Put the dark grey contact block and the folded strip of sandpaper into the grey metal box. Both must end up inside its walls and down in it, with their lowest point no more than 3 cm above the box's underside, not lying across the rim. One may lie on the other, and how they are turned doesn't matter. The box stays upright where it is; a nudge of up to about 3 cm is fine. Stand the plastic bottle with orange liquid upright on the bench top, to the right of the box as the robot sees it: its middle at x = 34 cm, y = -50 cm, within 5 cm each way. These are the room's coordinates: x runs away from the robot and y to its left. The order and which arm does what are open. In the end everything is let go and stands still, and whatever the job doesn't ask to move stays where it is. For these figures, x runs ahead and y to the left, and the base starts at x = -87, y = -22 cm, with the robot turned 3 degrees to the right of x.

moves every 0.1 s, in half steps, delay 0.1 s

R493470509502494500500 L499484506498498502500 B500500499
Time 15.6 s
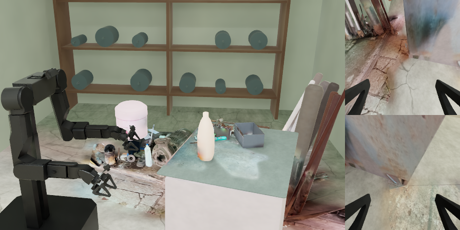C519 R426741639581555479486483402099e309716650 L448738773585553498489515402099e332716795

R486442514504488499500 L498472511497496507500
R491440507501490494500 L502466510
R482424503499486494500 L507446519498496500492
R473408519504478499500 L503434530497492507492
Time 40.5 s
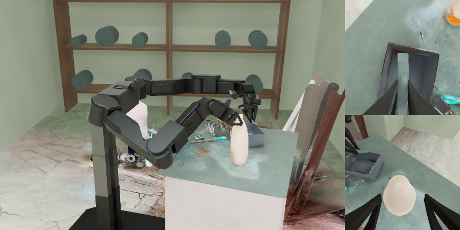C519 R574640623578557527534498406065e485642561 L606665682515589456405501470013e538620747

R462424491504498493500 L498576494515500508490
R460416491505498494500 L500574492516500506490
R464418490504498493500 L497570489514502506490
R479440492503500491500 L495568489512502505490
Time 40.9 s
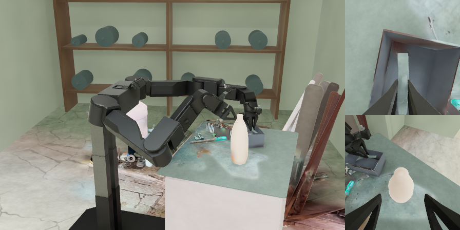C519 R567631621577558527534498406065e483638558 L607677683512593464405501469013e539624743

R489470497505500494500 L497560490509500503490
R494484500 L495554491507500504490
R494486500 L497548490507500504490
R494484500e491484492 L497540489
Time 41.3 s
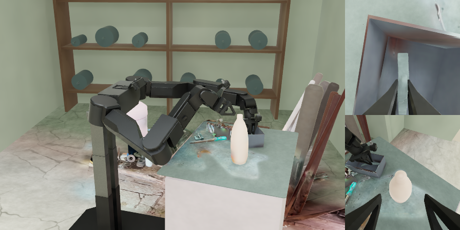C519 R566627620578556527534498406065e482636557 L607685683511594468405501469013e540627740

R494484500e491482490 L497532489e502522487
R494488495 L495524491502502501514e502518491
R499502504 L495516485499500502513
R500508506 L496508487501502502511
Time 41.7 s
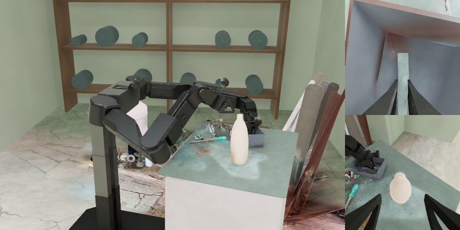C519 R565624619579554528534500406065e481634556 L607689683511595470405501469019e541629739

R502508506 L496508487
R500508506 L498508488
R499504504 L497506489
L498500492
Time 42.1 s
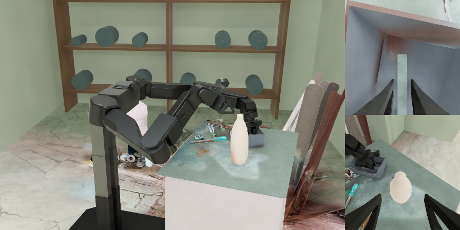C519 R565625620579555528534499406065e481634556 L607689682510595470405501470024e541629738

L498492499
L499486498
L501480496
L501476496
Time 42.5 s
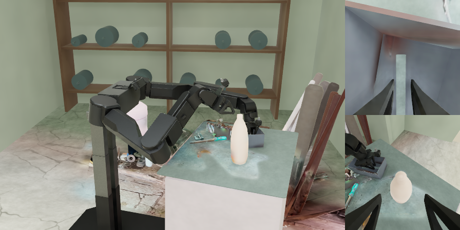C519 R565625620579555528534499406065e481634556 L606689682509595471405500470024e541629738

L501476496
Re496488495 L503480497
Re496488495 L501486498
R500500494 L501488498
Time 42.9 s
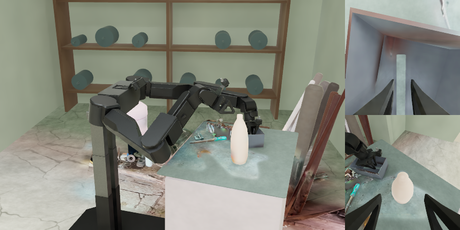C519 R565625621579555529535500406065e481633556 L606688682509595471405500469024e541629738

R501500491 L501488498
R501502496 L502488499
R501502496 L502488499
L500492500
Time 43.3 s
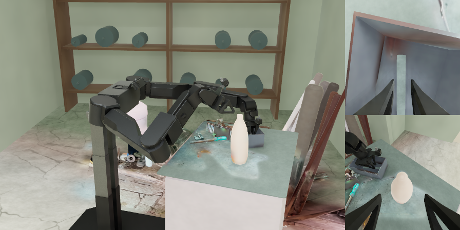C519 R565624620579555529535499406065e480633555 L607687682509595471405500470024e541628738

hold
hold
hold
hold
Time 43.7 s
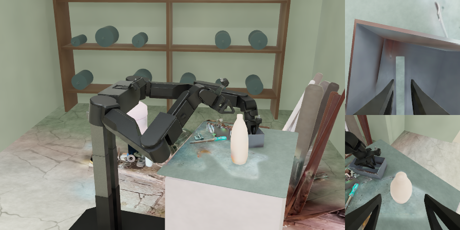C519 R565624620579554528534499406065e480633555 L606686681509595470404500470024e541628738

L501472502495500497500
L501446502488498495500
L502414506476498491500
L499402511467500487500
L470434518479502492508
